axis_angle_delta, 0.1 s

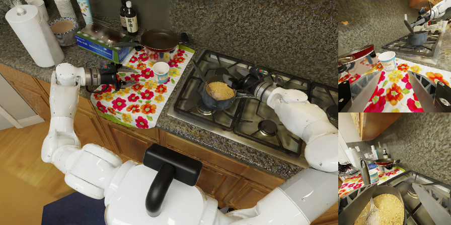R 647 -28 177, 50 83 -25, 83 -55 -14, 79. L 505 394 104, 67 -68 -31, -74 -64 -21, 63. Camera -99 -67 886, 51 24 -83, 42 -91 0

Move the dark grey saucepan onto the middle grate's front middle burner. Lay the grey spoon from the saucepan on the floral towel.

right position: 0.1 -0.4 0.3; rotation: -0.81 0.56 -0.15 3.6; gripper: 7.2
left position: 0.7 -1.8 3.0; rotation: 0.68 -0.10 -0.73 2.6; gripper: 5.6
